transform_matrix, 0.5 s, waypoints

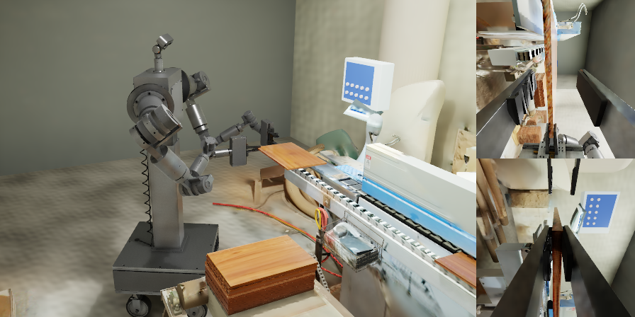R 511 122 281, 90 44 0, 0 0 100, 9. L 616 237 295, 46 -89 -4, 1 -4 100, 42. Base. Camera 563 -2178 1057, -7 94 -34, 100 7 0
right matrix: -0.443 -0.003 0.897 0.511 0.897 -0.001 0.443 0.122 -0.001 1.000 0.003 0.281; gripper: 0.009
left matrix: 0.887 0.010 0.462 0.616 0.462 -0.036 -0.886 0.237 0.008 0.999 -0.037 0.295; gripper: 0.042
base: 0.000 0.000 0.000

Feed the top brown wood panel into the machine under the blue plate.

right gripper: 0.000
left matrix: 0.900 -0.002 0.436 0.632 0.436 0.003 -0.900 0.186 0.000 1.000 0.004 0.284; gripper: 0.029
